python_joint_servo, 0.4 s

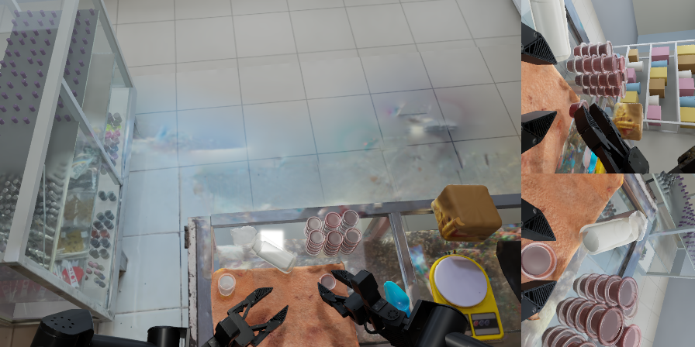R joints -46 -80 80 -132 -67 15 -17, 391 -150 73, 58 49 -64, 64 -76 0, 46. L joints 115 127 52 -119 43 -27 39, 336 -12 87, 64 -73 -23, -76 -65 -1, 55. Camera 75 42 1258, 48 0 -88, 1 -100 1
right.servo_j([-0.797, -1.400, 1.399, -2.310, -1.174, 0.261, -0.289])
right.gripper.move(0.046)
left.servo_j([2.010, 2.219, 0.912, -2.070, 0.743, -0.465, 0.683])
left.gripper.move(0.055)

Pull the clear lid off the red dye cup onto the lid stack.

right.gripper.move(0.041)
left.servo_j([2.061, 2.373, 0.968, -1.985, 0.779, -0.439, 0.740])
left.gripper.move(0.054)
